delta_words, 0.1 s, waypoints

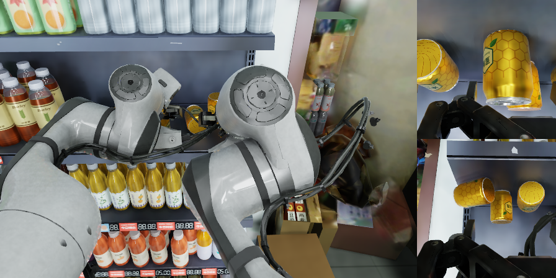R 53 327 543, -1 59 81, -100 1 -2, 88. L -153 395 678, -7 64 76, -100 0 -9, 89. Camera 474, 0 57 82, 100 0 0

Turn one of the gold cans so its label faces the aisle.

R left 1 down 1 away 1 L down 18 away 28 tipaway 0
